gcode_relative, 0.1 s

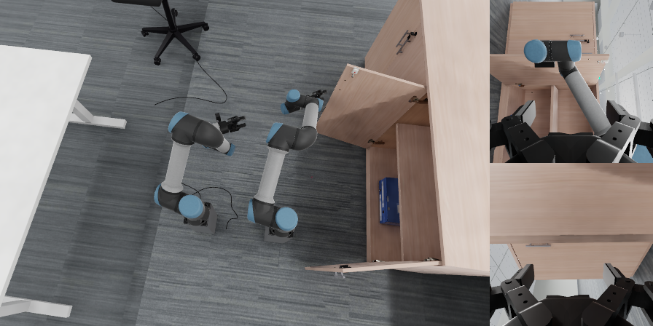R 862 -448 518, 47 -88 0, 0 0 -100, 85. L 543 39 638, 43 -90 0, 0 0 100, 85. Camera -249 -66 2183, 33 4 -94, 13 -99 0

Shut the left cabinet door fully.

T1 G91 G1 X3.9 Y-9.5 Z-0.1 A0.0 B0.0 C-0.9 S84.8
T2 G91 G1 X0.0 Y0.0 Z0.0 A0.0 B0.0 C0.0 S85.0
